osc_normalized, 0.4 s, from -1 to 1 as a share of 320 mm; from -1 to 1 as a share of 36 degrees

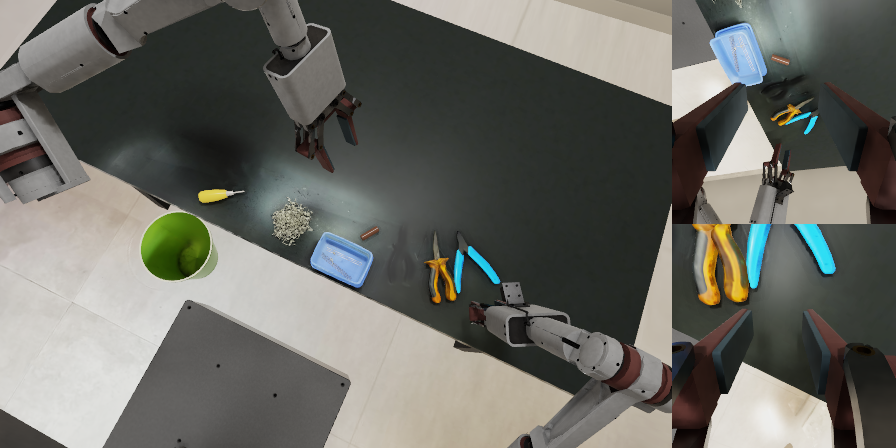R 479 -414 80, 21 9 -97, 46 -89 2, 36. L 566 -75 258, -9 -33 -94, 97 -24 -1, 50. Camera 310 -190 831, 25 12 -96, 42 -91 0

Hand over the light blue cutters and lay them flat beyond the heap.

[0.162, 0.011, -0.054, 0.016, 0.011, 0.543, 0.08, 0.000, 0.000, 0.001, 0.000, 0.000, 0.000, -0.32]
